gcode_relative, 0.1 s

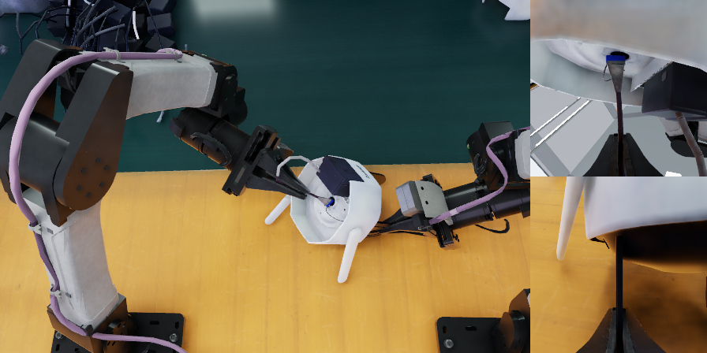R 163 -125 40, -15 89 -44, 99 17 0, 3. L 190 6 139, -53 -84 -14, 71 -53 47, 3. Camera -12 -15 690, 37 11 -92, 2 -99 -11

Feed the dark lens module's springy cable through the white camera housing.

T1 G91 G1 X0.0 Y0.0 Z0.0 A0.0 B0.0 C0.0 S0.0
T2 G91 G1 X0.0 Y0.0 Z0.0 A0.0 B0.0 C0.0 S0.0
